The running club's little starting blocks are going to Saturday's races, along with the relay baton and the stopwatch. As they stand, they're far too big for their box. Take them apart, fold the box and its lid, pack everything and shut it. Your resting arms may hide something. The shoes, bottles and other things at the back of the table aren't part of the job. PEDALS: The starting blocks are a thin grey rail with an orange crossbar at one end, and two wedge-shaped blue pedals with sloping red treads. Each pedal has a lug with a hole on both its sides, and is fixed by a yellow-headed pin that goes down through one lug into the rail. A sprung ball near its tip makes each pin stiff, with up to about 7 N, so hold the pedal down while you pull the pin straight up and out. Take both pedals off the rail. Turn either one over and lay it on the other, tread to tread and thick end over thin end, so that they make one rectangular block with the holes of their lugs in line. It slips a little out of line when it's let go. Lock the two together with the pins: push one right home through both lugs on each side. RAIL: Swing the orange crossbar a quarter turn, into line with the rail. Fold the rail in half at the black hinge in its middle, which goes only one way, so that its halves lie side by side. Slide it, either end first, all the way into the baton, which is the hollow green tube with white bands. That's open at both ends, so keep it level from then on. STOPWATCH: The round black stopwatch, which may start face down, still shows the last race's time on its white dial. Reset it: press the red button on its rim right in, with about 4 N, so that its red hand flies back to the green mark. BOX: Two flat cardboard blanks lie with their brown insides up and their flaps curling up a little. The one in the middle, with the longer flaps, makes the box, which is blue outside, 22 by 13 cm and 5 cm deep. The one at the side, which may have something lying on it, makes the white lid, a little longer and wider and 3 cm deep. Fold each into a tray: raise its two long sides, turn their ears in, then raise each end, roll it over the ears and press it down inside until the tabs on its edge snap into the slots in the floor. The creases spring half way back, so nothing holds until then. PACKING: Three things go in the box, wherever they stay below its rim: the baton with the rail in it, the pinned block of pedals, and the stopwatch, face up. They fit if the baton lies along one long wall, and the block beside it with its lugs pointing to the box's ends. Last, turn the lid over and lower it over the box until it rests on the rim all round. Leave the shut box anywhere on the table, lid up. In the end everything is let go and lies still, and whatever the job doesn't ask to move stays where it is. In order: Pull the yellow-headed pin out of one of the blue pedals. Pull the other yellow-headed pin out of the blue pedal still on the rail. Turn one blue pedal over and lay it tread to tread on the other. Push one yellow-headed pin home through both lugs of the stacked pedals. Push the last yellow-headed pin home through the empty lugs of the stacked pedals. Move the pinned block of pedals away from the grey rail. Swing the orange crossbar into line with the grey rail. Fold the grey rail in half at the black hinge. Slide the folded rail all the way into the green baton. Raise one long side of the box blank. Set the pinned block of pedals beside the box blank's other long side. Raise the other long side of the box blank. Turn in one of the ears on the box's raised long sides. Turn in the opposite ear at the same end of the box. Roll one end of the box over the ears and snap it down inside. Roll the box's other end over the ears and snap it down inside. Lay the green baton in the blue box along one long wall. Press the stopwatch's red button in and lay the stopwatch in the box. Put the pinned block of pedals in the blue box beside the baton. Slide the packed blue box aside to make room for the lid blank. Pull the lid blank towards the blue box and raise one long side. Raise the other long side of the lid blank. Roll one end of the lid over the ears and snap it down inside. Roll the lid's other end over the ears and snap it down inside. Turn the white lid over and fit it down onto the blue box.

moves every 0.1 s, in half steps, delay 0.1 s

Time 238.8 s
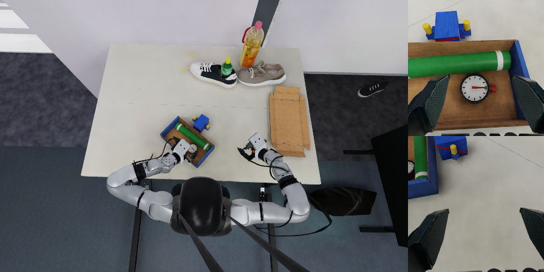C571 R558723320449561561578502563078e586677250 L497730317557556561571504430071e432692272

L508502527496498503500
L517504555494494503500
L515508563493492505500
L510514568489488508493
L510510572489488508493
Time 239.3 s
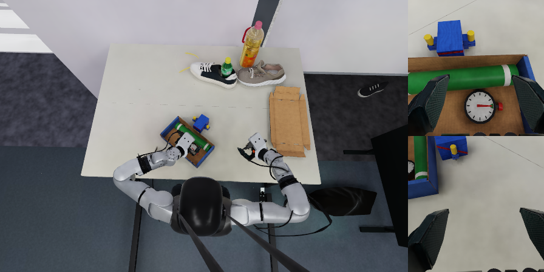C571 R558723320449561561578502563078e586677250 L501730325555557561572504431070e437694278

L510508568490490506500
L506510570492488507495
L512506569492490507495
L512502569493490505500
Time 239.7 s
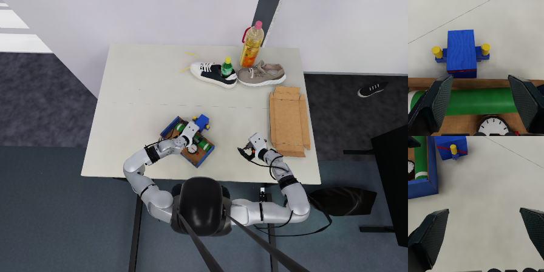C571 R558723320449561561578502563078e586677250 L504731337550562561575504434062e444695286

L501502547495492504500
L499500538496492503500
L503496536498494503500
L509492537
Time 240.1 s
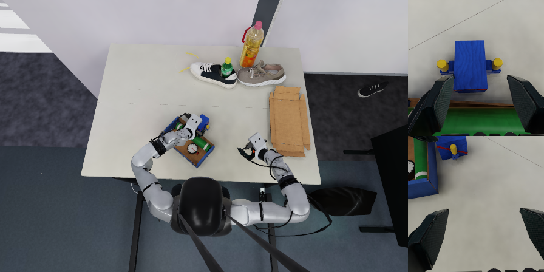C571 R558723320449561561578502563078e586677250 L506733345546565560578503438060e451695291

L506494531
L503494527499496502500
L503492523
L506492522
